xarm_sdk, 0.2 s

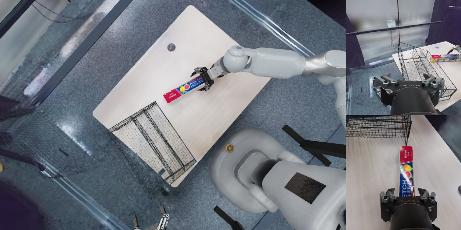R 603 -106 42, 26 44 -86, 93 -34 11, 76. L 418 433 287, 75 -33 -57, -41 -91 -1, 101. Camera 547 120 1168, 3 -3 -100, -75 -66 0
right.set_servo_cartesian([603.0, -105.8, 42.3, 172.9, -29.8, 73.7])
right.set_gripper_position(642)
left.set_servo_cartesian([417.6, 433.5, 287.0, -179.0, -54.9, -25.0])
left.set_gripper_position(850)

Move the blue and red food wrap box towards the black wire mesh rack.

right.set_servo_cartesian([608.8, -94.7, 16.9, 173.2, -29.7, 73.5])
